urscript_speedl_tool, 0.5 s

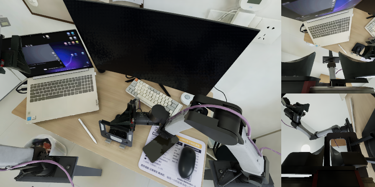R -117 505 180, -99 -13 0, -12 92 -36, 21. L -439 322 310, -1 89 46, 100 1 0, 87. Camera 626, -1 84 54, 100 1 0

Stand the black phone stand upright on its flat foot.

speedl(in_tool([0.003, 0.001, 0.000, 0.01, 0.01, 0.01]), a=5) # right
rq_move(147) # right
speedl(in_tool([0.000, 0.000, 0.000, 0.00, 0.00, 0.00]), a=5) # left
rq_move(0) # left
